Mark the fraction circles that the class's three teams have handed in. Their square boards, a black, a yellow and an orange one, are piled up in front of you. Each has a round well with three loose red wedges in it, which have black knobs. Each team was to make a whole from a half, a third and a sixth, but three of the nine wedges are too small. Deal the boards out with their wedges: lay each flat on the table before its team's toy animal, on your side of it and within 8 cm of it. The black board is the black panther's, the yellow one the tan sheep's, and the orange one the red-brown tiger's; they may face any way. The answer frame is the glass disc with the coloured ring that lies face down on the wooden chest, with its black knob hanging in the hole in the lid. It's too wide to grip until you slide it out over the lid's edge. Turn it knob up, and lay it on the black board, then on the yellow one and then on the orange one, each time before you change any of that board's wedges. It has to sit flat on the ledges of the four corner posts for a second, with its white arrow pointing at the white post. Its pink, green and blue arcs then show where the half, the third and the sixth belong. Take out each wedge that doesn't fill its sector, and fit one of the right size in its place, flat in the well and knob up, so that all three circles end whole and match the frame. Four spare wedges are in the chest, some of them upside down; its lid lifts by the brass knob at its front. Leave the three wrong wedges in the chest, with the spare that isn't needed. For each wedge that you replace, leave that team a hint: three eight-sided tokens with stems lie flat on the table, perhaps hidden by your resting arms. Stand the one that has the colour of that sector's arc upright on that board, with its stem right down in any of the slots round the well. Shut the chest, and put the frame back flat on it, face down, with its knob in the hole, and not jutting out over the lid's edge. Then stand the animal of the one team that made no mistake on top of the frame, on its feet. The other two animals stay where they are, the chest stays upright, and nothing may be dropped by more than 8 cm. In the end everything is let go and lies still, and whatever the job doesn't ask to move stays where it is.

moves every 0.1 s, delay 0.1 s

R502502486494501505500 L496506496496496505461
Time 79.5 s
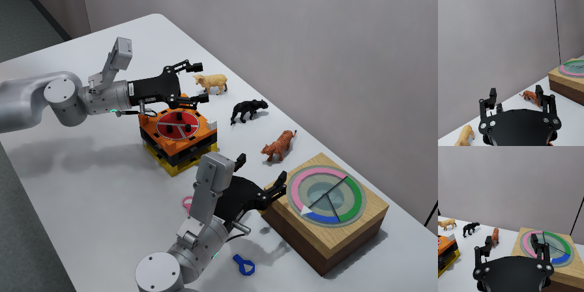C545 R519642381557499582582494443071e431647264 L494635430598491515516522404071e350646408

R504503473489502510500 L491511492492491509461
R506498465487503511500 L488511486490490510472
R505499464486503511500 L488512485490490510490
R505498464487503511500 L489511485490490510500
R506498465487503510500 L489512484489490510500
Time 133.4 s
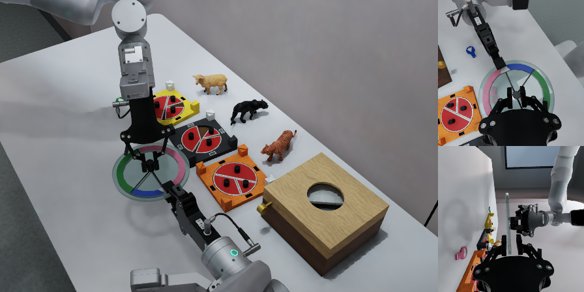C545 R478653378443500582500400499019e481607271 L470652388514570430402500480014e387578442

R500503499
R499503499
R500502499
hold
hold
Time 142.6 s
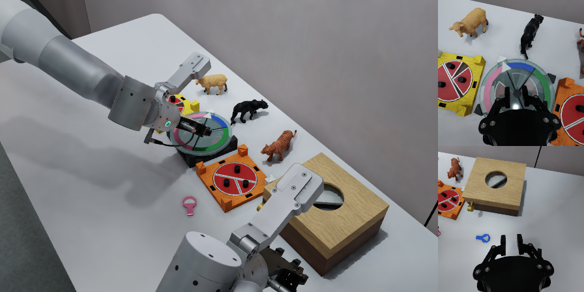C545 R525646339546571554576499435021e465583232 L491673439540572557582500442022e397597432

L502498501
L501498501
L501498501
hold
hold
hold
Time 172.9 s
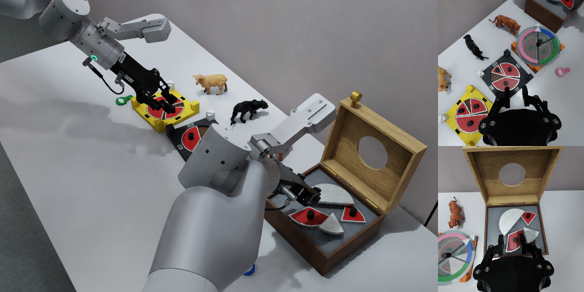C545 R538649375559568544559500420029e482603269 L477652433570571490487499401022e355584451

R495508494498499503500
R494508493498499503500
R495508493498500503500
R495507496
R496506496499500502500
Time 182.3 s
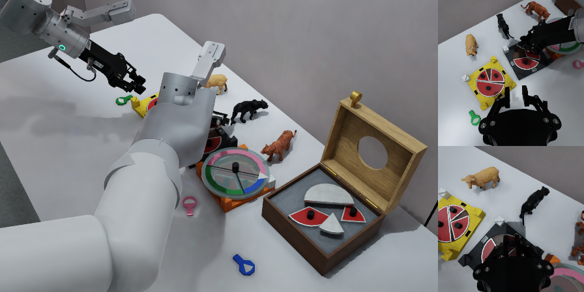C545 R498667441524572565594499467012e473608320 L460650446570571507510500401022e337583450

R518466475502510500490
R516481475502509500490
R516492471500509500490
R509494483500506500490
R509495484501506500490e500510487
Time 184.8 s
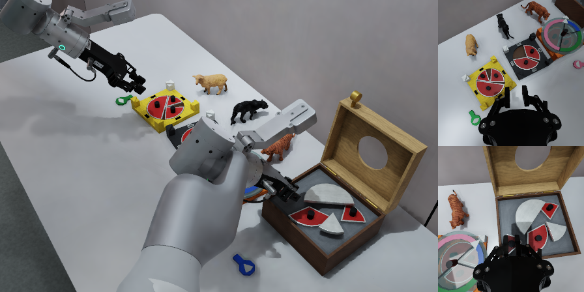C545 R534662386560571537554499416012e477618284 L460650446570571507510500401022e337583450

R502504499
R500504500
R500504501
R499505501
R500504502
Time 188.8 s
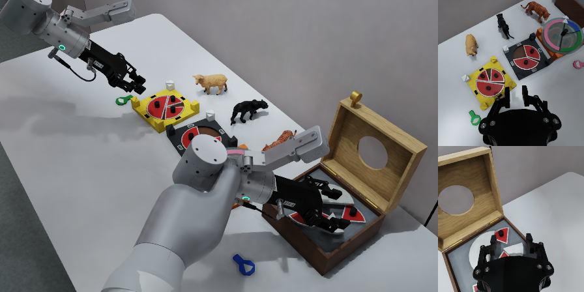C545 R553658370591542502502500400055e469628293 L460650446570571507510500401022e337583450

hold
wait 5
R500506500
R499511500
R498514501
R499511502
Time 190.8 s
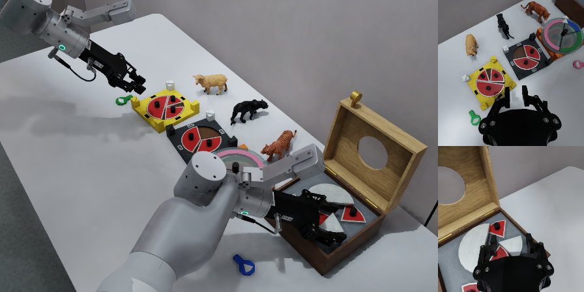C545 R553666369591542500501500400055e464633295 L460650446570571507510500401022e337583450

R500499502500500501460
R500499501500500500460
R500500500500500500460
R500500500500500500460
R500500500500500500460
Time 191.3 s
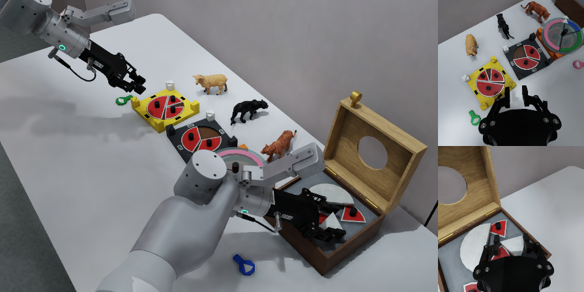C545 R553666369591542501501500400044e464633295 L460650446570571507510500401022e337583450

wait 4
R500498500 L505503486504503499500
R501495501 L511507473507507498500
R501495500 L508508474504507499500
R501493500 L507508476505507499500
R501492500e495504503 L510508472508508498500
R502491500e493505504 L511510466507509498500
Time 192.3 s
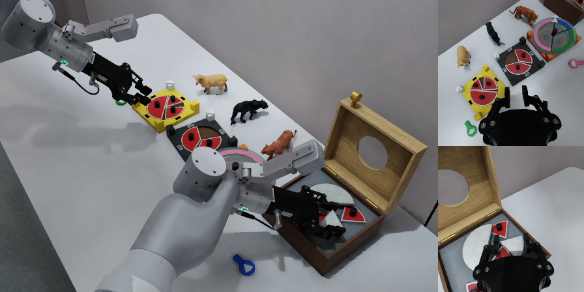C545 R553663370591542501501499400044e464633295 L464651437573567508501511401022e342584450

R492492504503497504490 L511510466507509498500
R484490506506494507490 L512510466509509498500
R485487505506494507490 L511509466508509499500
R484492505506493508490 L511509465507509499500
R482495507507492508490e489510490 L512510465508509498500e523514497
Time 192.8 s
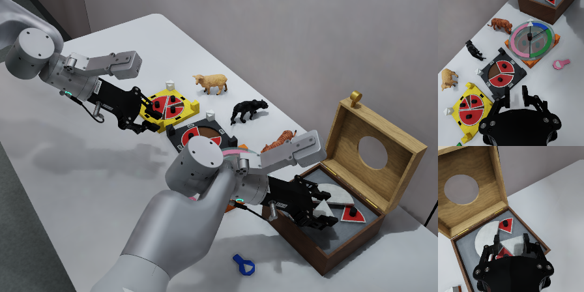C545 R547659372586550511508507401044e462635292 L471655421577563506487526404022e352587451

R483496506506493508490e487511492 L511510466508509498500e521515496
R481499507507493509490 L510510466507509498500
R481498508508492509490 L512509465508509498500
R484498505507493508490 L511510468508509499500
R483498506507492509490 L511510467508509498500
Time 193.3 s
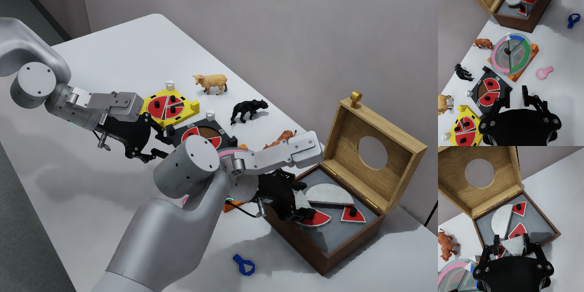C545 R538658376574560529520521404044e458638287 L477658405581559503474540412022e364592449

R479498509508490510490e491506493 L512510468509509498500
R485498505506493507490e491506496 L508509474506507499500
R482499507507493509490 L504505488520515500500
R475498510509490511490 L501503499536525500500
R474497510510489512490 L501499501543529500500e522465497
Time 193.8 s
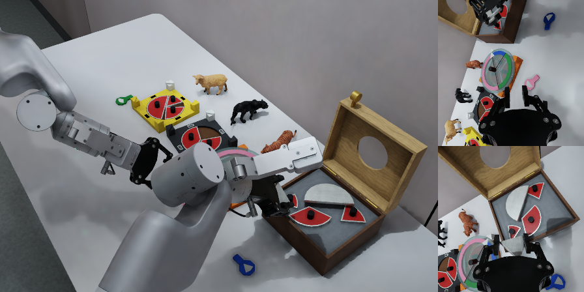C545 R528658381557567547529537412044e455640283 L480662394582557500457562434022e376591445

R475498509509489512490 L502497503543529500500e524461493
R475498509509489512490 L501498501542529500500
R474498509510489513490 L501498501543529500500
R475498509510489513490 L501498501544530500500
R476499509509489512490 L501497500544530500500e529458472
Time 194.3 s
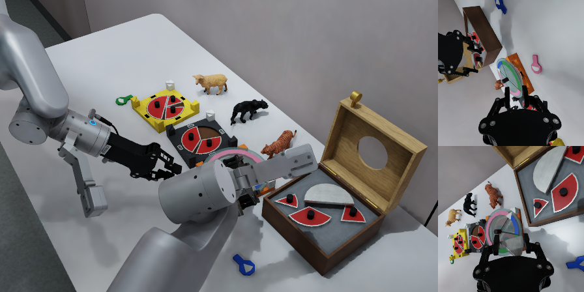C545 R513656387529566569535559428044e453641280 L481662394582557500444581520022e389572440

R476500508509489512490 L501497502544530500500e527463468
R475500508509489513490 L500499501543529500500
R487502504505494508490 L501499501526517500500
R489502504504495507490 L500500501522514500500
R484500506505493508490e507495493 L500500500527518501500e497502504
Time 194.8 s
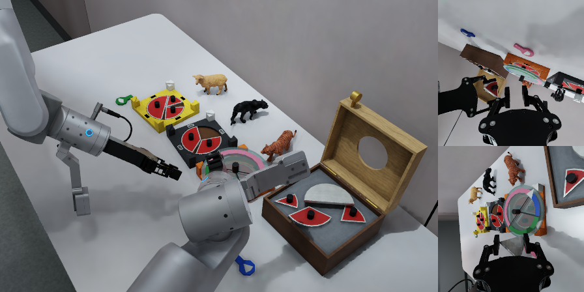C545 R502656391504559581534575443044e453642279 L481661394583556501469544584022e399559429

R484499506506493508490e509494492 L499500502525517501500e496503505
R493501502502496504490 L500500502513509500500
R493502502502497503490 L500501502511507500500
R492500503503496503490 L500501501513509500500e500501501
R492501503503496504490e508494493 L501500501513509500500e498502503
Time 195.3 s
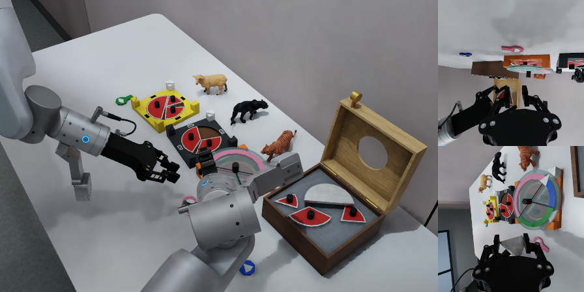C545 R496655393491553585531582452044e455640277 L481661394582557500491513599022e398559430

R493500503502497504490e510492492 L501500502511507500500
R494501501501497503490 L500500501511507500500
R493500503502497504490 L500500501511507500500e499502502
R493501503502497504490 L500500501511507500500e497503504
R496500502502498502490e505495496 L500500501506504500500
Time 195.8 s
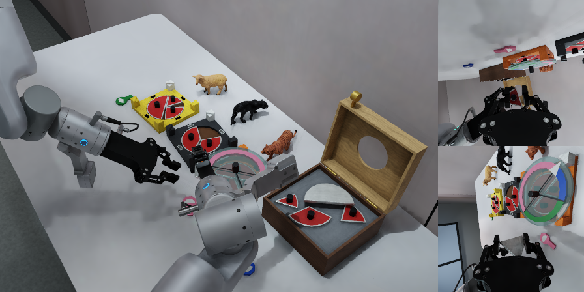C545 R492655395483548586527586457044e457638275 L481661394582557501505492600022e398559430

R498500501e505495495
R501501499
hold
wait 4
L505499499
L510497498
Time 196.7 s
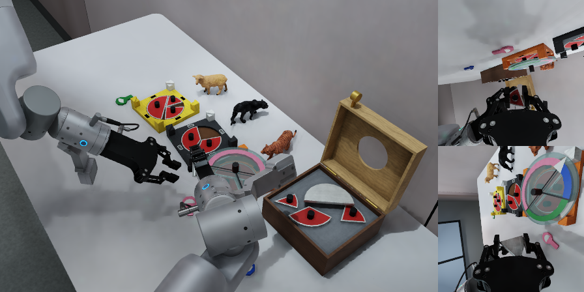C545 R491655395481547586527587459044e458637274 L481661394582557501507488599022e397559431

L511495497e495511508
L509496497501499500500e492515512
L505498501
L505498499
L506498500e493513509
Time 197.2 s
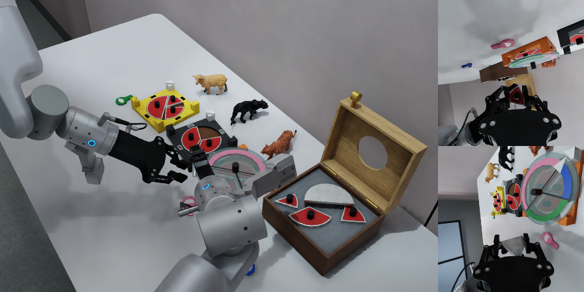C545 R491655395481547586527587459044e458637274 L485659393582557502507487599022e396563433

L507498499e491517511
L506499501
L504499500
Le498504502
Le498504502
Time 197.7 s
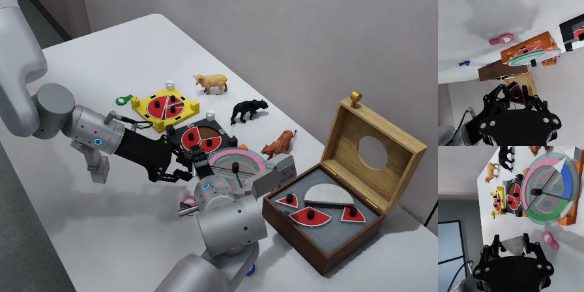C545 R491655395481547586527587459044e458637274 L488658393582557502507487599022e394567436

hold
L500500501500500500478
L500500501500500500478
L500500501500500500487
L500500500500500500490
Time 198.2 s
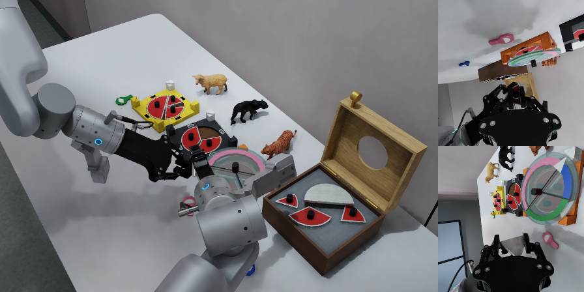C545 R491655395481547586527587459044e458637274 L488659393582557502506488599011e394568436

L500500499500500500490
L500500499500500500490
L500500500
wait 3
R500501500500500500514
R500501500500500500514
R500501500499500500512
hold
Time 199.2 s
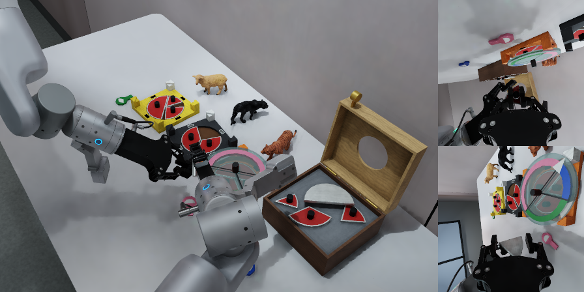C545 R491655395482547586527587459054e458637274 L488658393582557502506487599011e394568436

hold
hold
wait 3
R509493493
R518487486
R526483478 Le494510506
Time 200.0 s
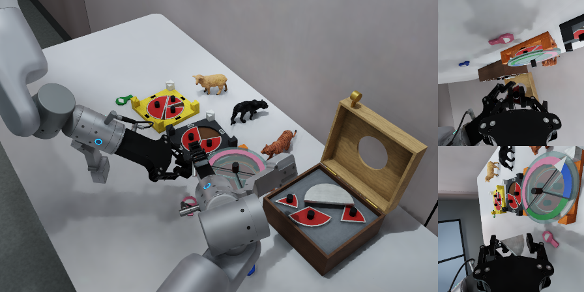C545 R492653394480547586527587459056e460636273 L488658393582557502506487599011e393568436

R524482474e515481477 Le492513508
R517488480e513483479
R515496480496501492500 L500500500483488500490
R512499477493500486500 L500499500466477499490
R516498471492500483500 L499500501460472499490e475544516
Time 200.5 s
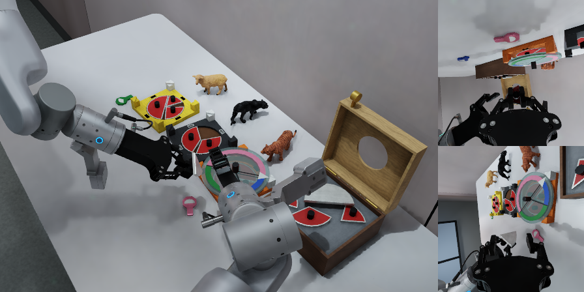C545 R501648383485551585532583456056e465629265 L488658393582557502495504600011e390574439

R515498470492500482500e506479472 L498503501460472500490
R515499470491500482500e506476470 L498503500459472500490
R514500471491499482500 L498502501459473499490
R514498473492499483500 L498502502460473499490
R514498471491499483500 L498503502460472500490
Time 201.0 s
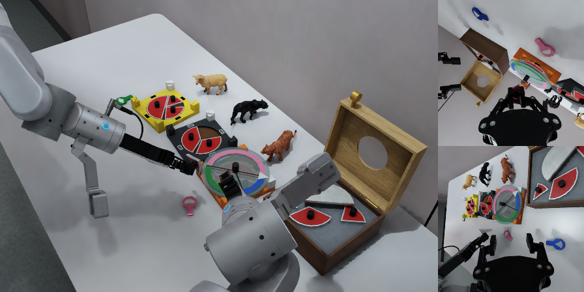C545 R510648368503565576556562444056e467620253 L488658393582557502453566558011e380593443

R514498471491499483500e500474474 L498502500459472500490
R514498471492500483500e499472473 L499502500459473499490
R514499470491500483500 L498502502459473499490
R512499471491499483500 L498503503459472499490
R514498472491499483500 L498503502459472499490
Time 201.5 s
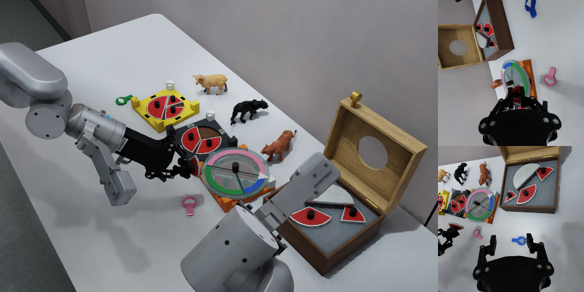C545 R518647354524572565571532437056e465609241 L488658393582557502445579474011e371614439

R514498472491499483500 L498503501459472499490
R513499472492499483500 L501505517471480498490
R513499472492500484500 L504507532482488497490
R506501483495500491500 L503506532493493498490
R501500494498500497500 L504505534494493498490
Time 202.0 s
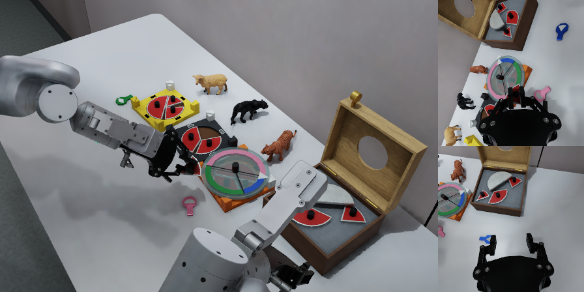C545 R525646340545571554576502435056e462599232 L489659397583556500464553423011e362632427

L506504537491493497490
L505505542492492498490
L504506543491491498490
L506505543490491497490
L505506542491492497490
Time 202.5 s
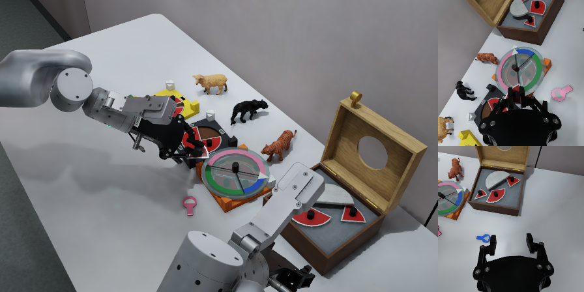C545 R525646339546571554576500435056e462598232 L492661411584554500475540412011e360633426

L504506541491492497490
L504506544490491497490
L504505541492492498490
L504506541492492498490
L505505541491492497490
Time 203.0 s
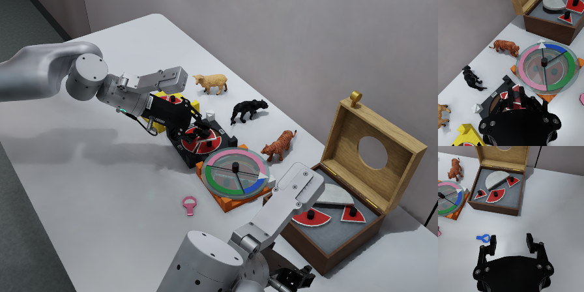C545 R525646339546571554576500435056e462597232 L496664427586552501487524404011e360634425

L504505542492492497490
L501503529496495498490
L500505523498496498490
L500507521497496498490
L499509523497496499490
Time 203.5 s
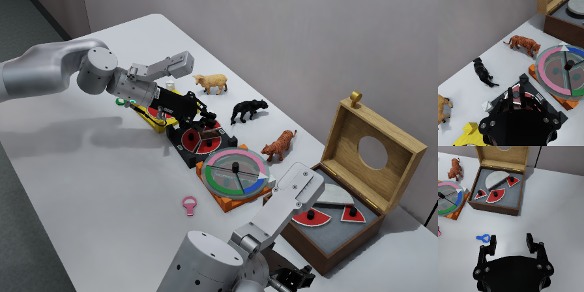C545 R525646339546571554576500435056e462597232 L498667438587550502495512401011e362635424

L499506521498496498490
L498503517500497498490
L497505512
L495507510
L494508509
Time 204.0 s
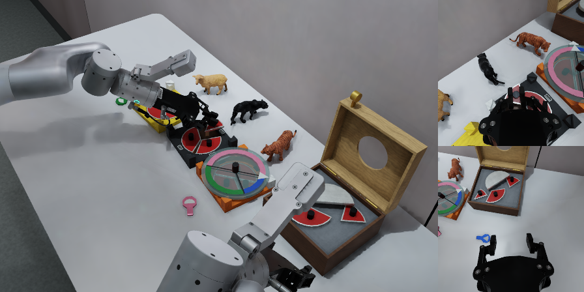C545 R525646339546571554576500435056e462597232 L499670441587549503498509400011e363635424

L494506509
L496506510
L498508510
L497506510
L497502510
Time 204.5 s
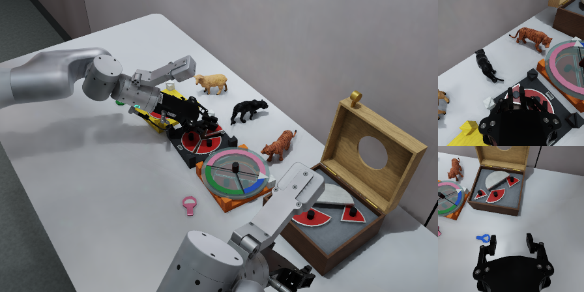C545 R525646339546571554576500435056e462597232 L499673441587549503499509400011e363636423

L497499510
L496499510
L496499509
L496500509
L497500506
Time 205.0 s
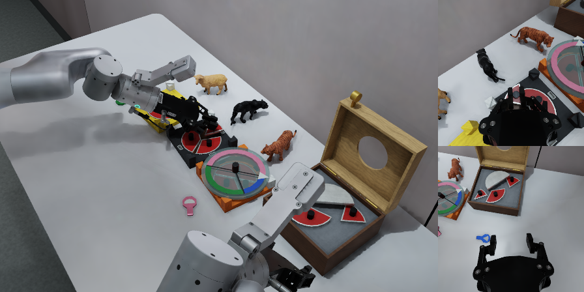C545 R525646339546571554576500435056e462597232 L499673443587549504499509400011e363636423

L498501504
L499500503
hold
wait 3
L500502499499499500490
L500504499499498500490
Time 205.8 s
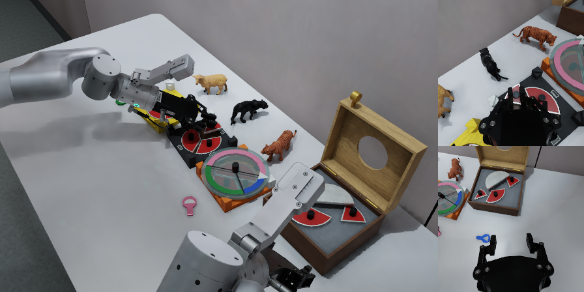C545 R525646339546571554576500435056e462597232 L498673444587548505500510400011e363636423

L500506498
L500506498
L500505499
L501505499
L500504497
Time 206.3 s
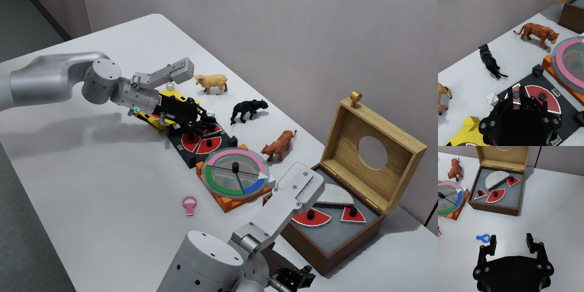C545 R525646339546571554576500435056e462597232 L498676444587548506501509400011e363636422

L498502495
L495502494
L494501494
L495501496
L497501497
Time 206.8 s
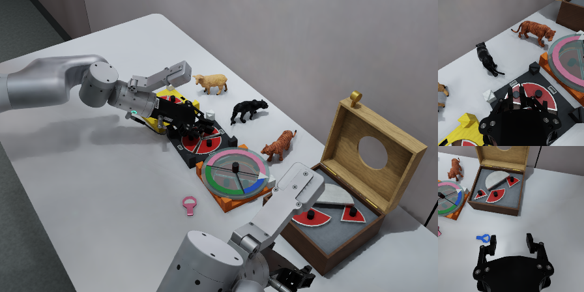C545 R525646339546571554576500435056e462597232 L496676442587548506501509400011e361637421

L498501498
L499502498
L499503499499500502490
L500504499497500503490
L500504499496500505490
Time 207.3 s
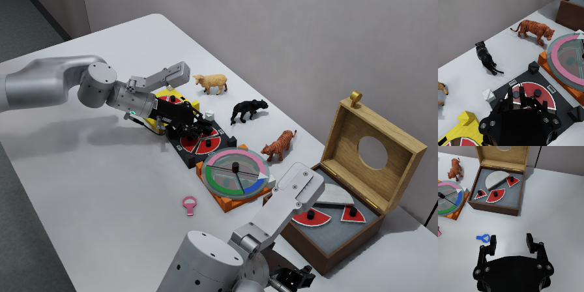C545 R525646339546571554576500435056e462597232 L496676442587549505501508400011e361637421

L502505500496500505490
L503505501496500505490
L502504501497500503490
L501503500
L500503500
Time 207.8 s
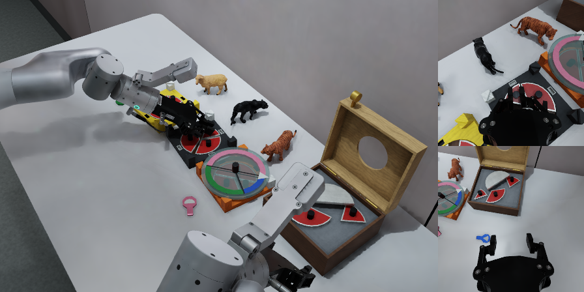C545 R525646339546571554576500435056e462597232 L497677442584554502501503400011e364636422

L499503500
L499503499
L499503499
L499503499
L499503500
L499503500500500501514
L499503499500500501512
L499502499500500501510
L501498499
